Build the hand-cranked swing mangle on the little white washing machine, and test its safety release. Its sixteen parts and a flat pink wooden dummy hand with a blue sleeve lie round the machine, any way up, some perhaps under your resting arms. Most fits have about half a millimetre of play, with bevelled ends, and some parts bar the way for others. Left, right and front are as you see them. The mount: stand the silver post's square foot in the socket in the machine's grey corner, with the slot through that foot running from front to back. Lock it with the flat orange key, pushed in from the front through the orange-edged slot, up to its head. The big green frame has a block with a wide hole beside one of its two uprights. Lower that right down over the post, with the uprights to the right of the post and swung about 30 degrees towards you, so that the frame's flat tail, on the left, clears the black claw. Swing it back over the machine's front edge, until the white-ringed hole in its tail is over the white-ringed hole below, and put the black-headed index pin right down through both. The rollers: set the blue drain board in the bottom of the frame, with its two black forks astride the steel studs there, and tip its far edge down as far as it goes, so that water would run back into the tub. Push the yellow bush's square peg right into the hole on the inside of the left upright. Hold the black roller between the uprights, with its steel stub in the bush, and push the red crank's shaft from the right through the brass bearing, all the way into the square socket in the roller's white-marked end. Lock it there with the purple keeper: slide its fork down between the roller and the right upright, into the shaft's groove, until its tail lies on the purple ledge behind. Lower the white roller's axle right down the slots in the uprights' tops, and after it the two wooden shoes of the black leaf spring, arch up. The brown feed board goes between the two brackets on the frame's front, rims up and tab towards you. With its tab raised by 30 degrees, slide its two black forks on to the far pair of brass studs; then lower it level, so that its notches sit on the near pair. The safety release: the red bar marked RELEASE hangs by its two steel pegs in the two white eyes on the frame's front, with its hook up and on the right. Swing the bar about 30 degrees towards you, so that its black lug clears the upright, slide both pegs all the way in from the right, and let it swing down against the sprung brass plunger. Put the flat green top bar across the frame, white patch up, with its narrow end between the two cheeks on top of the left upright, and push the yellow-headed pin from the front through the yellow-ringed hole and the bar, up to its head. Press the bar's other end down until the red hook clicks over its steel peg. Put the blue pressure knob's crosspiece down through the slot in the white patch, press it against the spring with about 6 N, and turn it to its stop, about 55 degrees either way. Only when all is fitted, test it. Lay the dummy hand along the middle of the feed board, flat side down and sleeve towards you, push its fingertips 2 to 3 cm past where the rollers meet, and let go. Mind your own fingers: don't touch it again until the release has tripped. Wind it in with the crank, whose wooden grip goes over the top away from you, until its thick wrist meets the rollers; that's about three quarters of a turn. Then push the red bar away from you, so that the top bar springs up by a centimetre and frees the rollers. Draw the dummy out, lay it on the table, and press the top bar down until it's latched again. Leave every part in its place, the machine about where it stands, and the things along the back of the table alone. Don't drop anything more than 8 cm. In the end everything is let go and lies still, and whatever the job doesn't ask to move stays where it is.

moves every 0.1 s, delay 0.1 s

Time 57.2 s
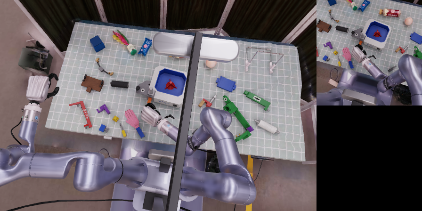C573 R495779326509593535403500523027e558697296 L391723339547576544505448585028e388657254

R524491504500504500500
R524491503501504500500
R529489502501504500500
R535488504501505500500
R523491503501503500500
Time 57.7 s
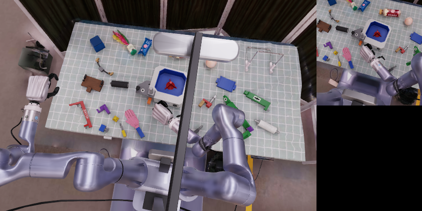C573 R510773327512593535405501531027e568693297 L391723339547576544505448585028e388657254

R524491502500504500500
R529489502500505500500
R536489503501506500500
R524492502501504500500
R524493501500504500500
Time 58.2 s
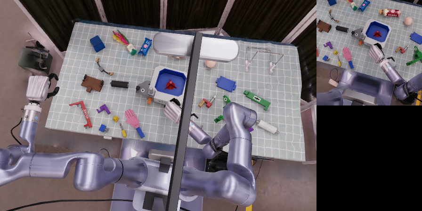C573 R525769328515593535408501538027e577689296 L391723339547576544505448585028e388657254

R529490500501505500500
R537489501501506500500
R524493501501504500500
R525493501501505499500
R529492498500506500500
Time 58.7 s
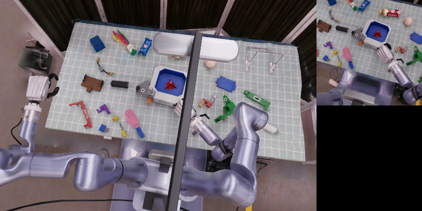C573 R538765328518592534411501545027e584685294 L391723339547576544505448585028e388657254

R536491499501507500500
R524493499501504500500
R525494498501505500500
R530493497501507500500
R537493496501508499500
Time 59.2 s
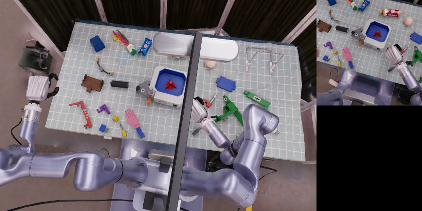C573 R553762328522592533416500554027e592683291 L391723339547576544505448585028e388657254

R524495498500505500500
R524496496500506500500
R530496494501508500500
R537497493501510499500
R524497495501507500500
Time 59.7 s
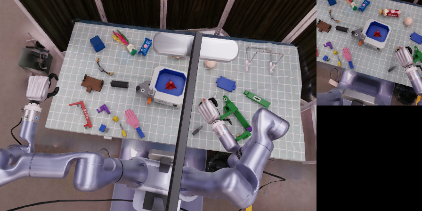C573 R568760325527591531424501564027e599682287 L391723339547576544505448585028e388657254

R522500493501508500500
R524502491501510500500
R525503490501510500500
R519502492501508500500
R511502496501504500500
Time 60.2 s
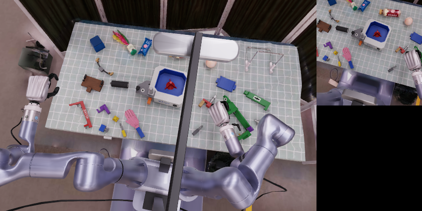C573 R582760321533590528435500576027e604685281 L391723339547576544505448585028e388657254

R505505496501505500500
R504507495501506500500
R503508494500506501500
R503506496500505500500
R502506496501504500500
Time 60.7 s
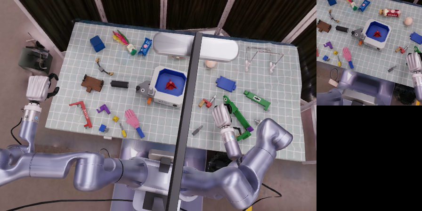C573 R585763319536590525442500582027e604691278 L391723339547576544505448585028e388657254

R502505496501504500500e503511492
R502505496500504500500
R502506497500504501500
R501504498
hold
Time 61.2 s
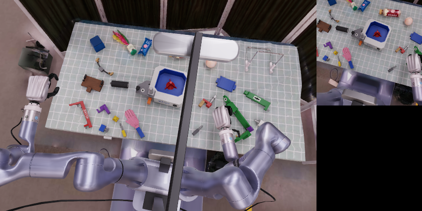C573 R586765317537590524447500585027e605695276 L391723339547576544505448585028e388657254

hold
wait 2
R502507502
R504513504
R504513503
R504510502
